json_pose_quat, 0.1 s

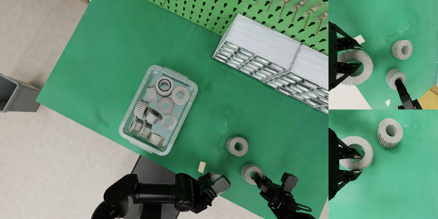R 521 -378 68, 31 11 -94, 16 -99 -6, 33. L 405 -142 89, 36 -37 -86, -42 -88 20, 40. Camera 567 216 967, 7 3 -100, 43 -90 0
{"right": {"position": [0.521, -0.378, 0.068], "rotation": [0.044, -0.984, -0.072, -0.160], "gripper": 0.033}, "left": {"position": [0.405, -0.142, 0.089], "rotation": [0.149, 0.945, -0.189, 0.219], "gripper": 0.040}}

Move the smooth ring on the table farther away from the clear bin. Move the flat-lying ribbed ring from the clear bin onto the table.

{"right": {"position": [0.520, -0.382, 0.059], "rotation": [0.045, -0.983, -0.073, -0.159], "gripper": 0.000}, "left": {"position": [0.397, -0.153, 0.069], "rotation": [0.150, 0.946, -0.192, 0.215], "gripper": 0.000}}
